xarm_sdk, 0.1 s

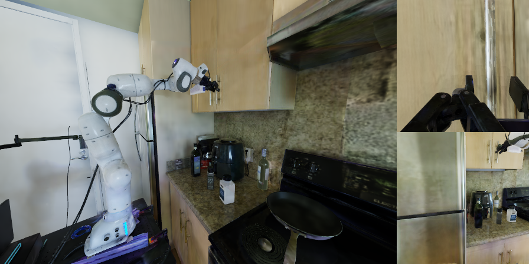R 645 -71 737, 93 0 -36, 1 100 3, 44. Camera -41 -739 563, 61 78 -14, 79 -61 -1
arm.set_servo_cartesian([645.3, -71.0, 737.2, 175.8, 68.9, 175.7])
arm.set_gripper_position(429)

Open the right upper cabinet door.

arm.set_servo_cartesian([654.9, -69.2, 743.8, 179.6, 69.7, 180.2])
arm.set_gripper_position(435)
